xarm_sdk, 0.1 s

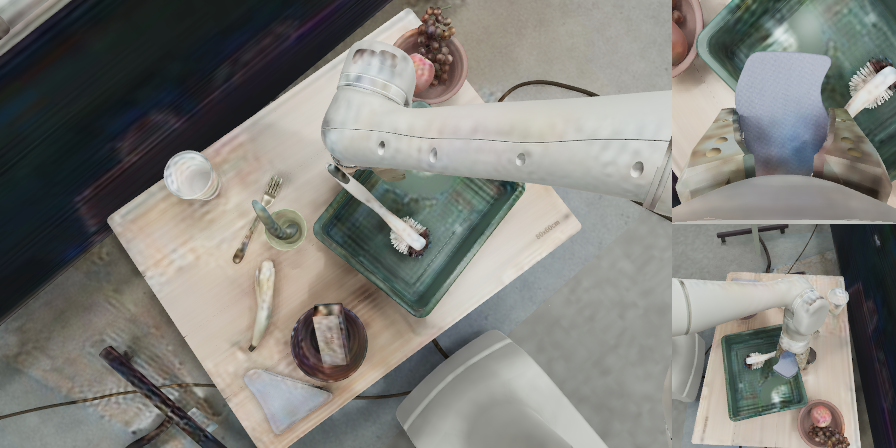R 627 -152 165, -12 -20 -97, -86 51 0, 72. Camera 535 35 888, 8 -5 -100, -63 -78 -1
arm.set_servo_cartesian([627.4, -151.6, 164.9, -179.9, -13.4, -120.6])
arm.set_gripper_position(427)

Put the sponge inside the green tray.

arm.set_servo_cartesian([618.5, -162.4, 160.9, -179.9, -13.4, -118.0])
arm.set_gripper_position(190)
